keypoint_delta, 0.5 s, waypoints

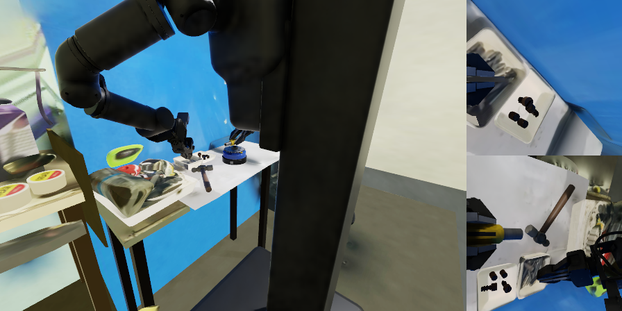R 8 275 948, -62 68 -39, -70 -26 66, 26. L -210 338 912, 0 71 70, 100 0 0, 7. Camera 393, 0 35 94, 100 0 0

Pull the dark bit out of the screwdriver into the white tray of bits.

R500500500482493517518507483 L501519501493499499508499499
